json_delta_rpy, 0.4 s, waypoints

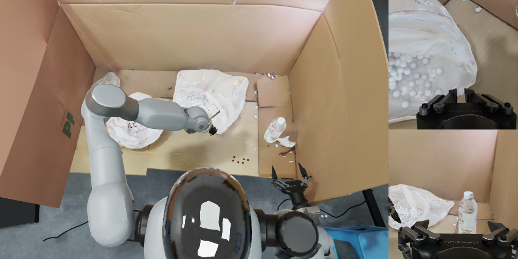R 256 -322 244, 95 15 -28, 15 -99 0, 102. L 466 -52 70, 26 -30 -92, -78 -63 -1, 14. Camera -22 17 1274, 37 2 -93, 4 -100 0

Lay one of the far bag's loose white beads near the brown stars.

{"right": {"position": {"x": 0.1, "y": 0.0, "z": 0.2}, "rotation": {"roll": 0.0, "pitch": 0.0, "yaw": -0.1}}, "left": {"position": {"x": -70.9, "y": -98.8, "z": 0.5}, "rotation": {"roll": -1.4, "pitch": -0.1, "yaw": -1.3}, "grip": 0.00}}
